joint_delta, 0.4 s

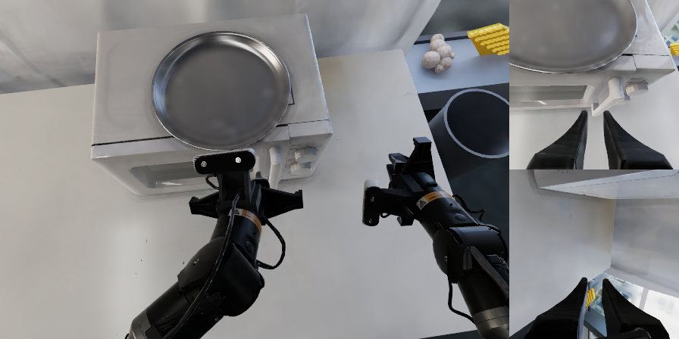R joints -4 76 -51 1 20 -93, 381 -310 220, 77 -4 -64, 64 -1 77, 15. L joints -50 106 -103 32 59 -62, 359 -44 274, 68 -20 -71, -9 -98 18, 16. Camera 197 -30 781, 34 -4 -94, -11 -99 0

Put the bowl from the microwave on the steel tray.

R485491504495480501501 L454556482581506478499
